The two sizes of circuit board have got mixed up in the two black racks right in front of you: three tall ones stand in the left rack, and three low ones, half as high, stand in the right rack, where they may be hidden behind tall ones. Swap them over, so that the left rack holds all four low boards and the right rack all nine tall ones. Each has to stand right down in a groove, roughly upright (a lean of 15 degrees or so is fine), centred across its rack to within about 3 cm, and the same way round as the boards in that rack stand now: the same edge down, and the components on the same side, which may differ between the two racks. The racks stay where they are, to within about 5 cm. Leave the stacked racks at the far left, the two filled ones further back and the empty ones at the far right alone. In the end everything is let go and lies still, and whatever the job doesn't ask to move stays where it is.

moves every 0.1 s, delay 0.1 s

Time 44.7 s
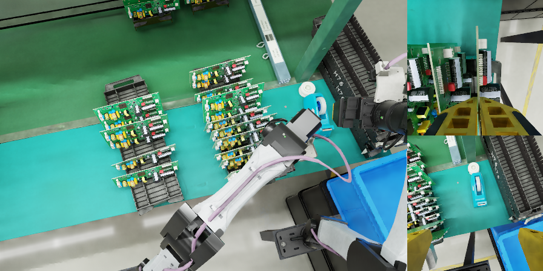C572 R594662319500588547600500501094 L552703299515598509528504404002

L483510495498500498499
L484510496
L484513496498500500499
L483515495498500500499
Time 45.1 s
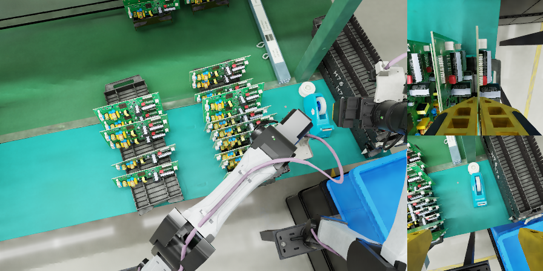C572 R594662319500588547600500501094 L550702298521597509528503404002

L483515494
L485516495497500502499
L488513496496500503499
L489513495496500504499
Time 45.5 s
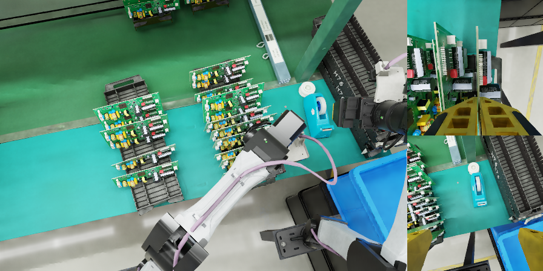C572 R594662319500588547600500501094 L548702298523597511528504404002

L489513496496500504499
L500500500500500500499
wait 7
L503502501499500502499
L507504502498499504499
L510506504497499504499
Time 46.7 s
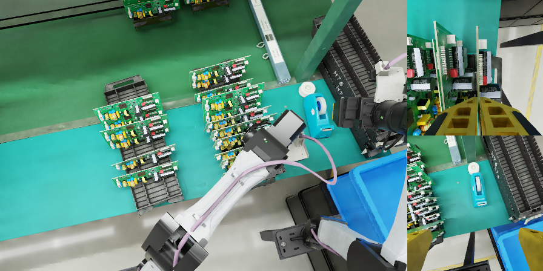C572 R594662319500588547600500501094 L548702299522597511528504404002

L511506503497499504499
L508509500496499503499
L507509497497500502499
L506509497
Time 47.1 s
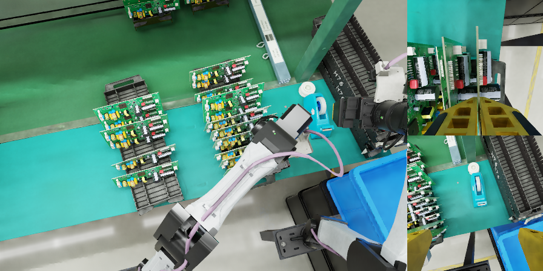C572 R594662319500588547600500501094 L551703301520598509528503404002

L507508496
L509509496
L511510496
L513511496
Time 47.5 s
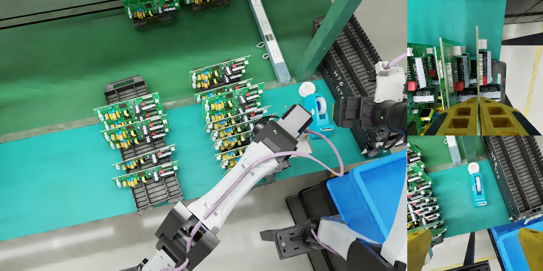C572 R594662319500588547600500501094 L551704301519598509528503404002

L514511496
L514511496
L514512496
L514513495
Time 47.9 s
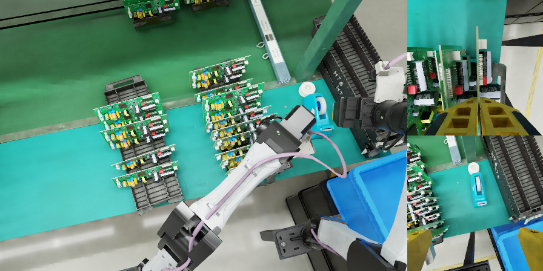C572 R594662319500588547600500501094 L552704301519598510528504404002

L515515495497499500499
L514515494497499500499
L514515494497499500499
L512515493497499499499
